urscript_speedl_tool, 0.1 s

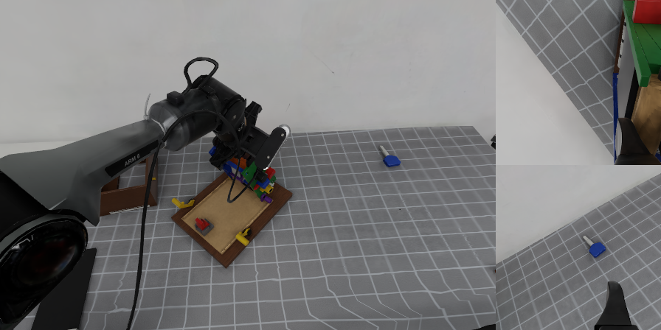R 362 282 265, 18 56 81, 88 29 -39, 40. L -25 416 420, 10 86 50, -59 46 -67, 17. Camera 597, -2 75 66, 100 3 0

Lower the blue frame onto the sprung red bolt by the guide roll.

speedl(in_tool([0.000, 0.000, 0.000, 0.00, 0.00, 0.00]), a=5) # right
rq_move(151) # right
speedl(in_tool([-0.004, 0.106, -0.016, -0.37, -0.03, 0.11]), a=5) # left
rq_move(255) # left
